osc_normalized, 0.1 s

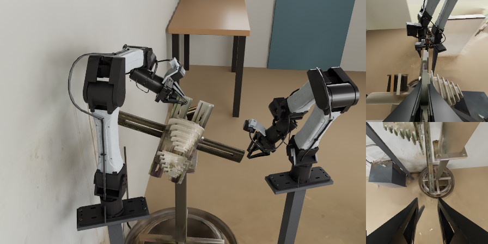R 172 -208 972, 22 63 -75, 92 -38 -5, 40. L 229 31 1190, -27 -81 -52, -94 34 -3, 9. Camera -839 306 1763, 83 -21 -51, -25 -97 0

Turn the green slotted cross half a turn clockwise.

[0.043, -0.041, 0.067, -0.035, -0.017, -0.002, 0.20, -0.017, -0.048, -0.011, 0.052, -0.022, 0.002, 0.90]
